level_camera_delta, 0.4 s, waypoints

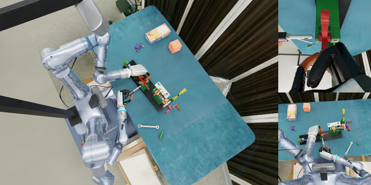R -57 930 220, 52 77 38, -59 0 80, 17, tips -34 96 110, -58 112 138, -43 77 79, -57 76 66, -73 78 56. L 37 885 290, 46 65 -61, 80 0 61, 20, tips 12 96 117, 35 120 140, 30 83 80, 44 81 69, 59 84 56. Camera 1051, 0 97 24, 100 0 0

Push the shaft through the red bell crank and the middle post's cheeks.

R500500501498499501483t500500501i500499500 L499500500500500500480t500500500i500500500
